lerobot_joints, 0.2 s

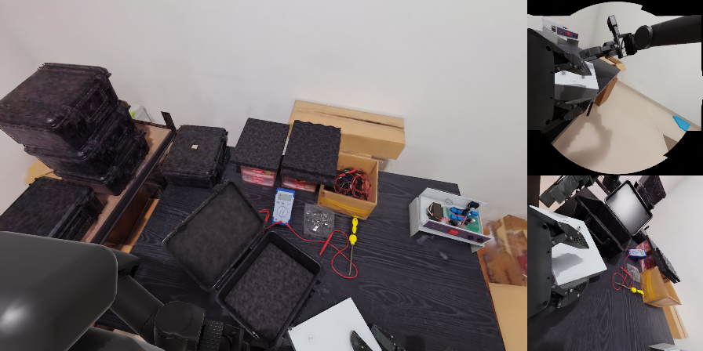R joints 57 -36 -45 -94 -44 16 68, 195 -495 78, 62 58 -53, 38 -81 -45, 76. L joints -36 6 -108 -106 -32 27 -16, 61 -334 79, -8 -89 -45, -47 43 -77, 59. Camera 89 -242 861, 58 13 -81, 21 -98 0
{"right_j1.pos": 57.3, "right_j2.pos": -35.6, "right_j3.pos": -44.8, "right_j4.pos": -94.1, "right_j5.pos": -44.1, "right_j6.pos": 15.6, "right_j7.pos": 67.8, "right_grip.pos": 70, "left_j1.pos": -35.8, "left_j2.pos": 5.6, "left_j3.pos": -108.3, "left_j4.pos": -105.9, "left_j5.pos": -32.3, "left_j6.pos": 27.1, "left_j7.pos": -16.0, "left_grip.pos": 55}

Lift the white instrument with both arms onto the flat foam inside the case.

{"right_j1.pos": 57.1, "right_j2.pos": -35.6, "right_j3.pos": -44.5, "right_j4.pos": -94.2, "right_j5.pos": -44.0, "right_j6.pos": 15.7, "right_j7.pos": 67.6, "right_grip.pos": 72, "left_j1.pos": -35.6, "left_j2.pos": 5.6, "left_j3.pos": -108.6, "left_j4.pos": -106.0, "left_j5.pos": -33.0, "left_j6.pos": 27.9, "left_j7.pos": -15.7, "left_grip.pos": 54}
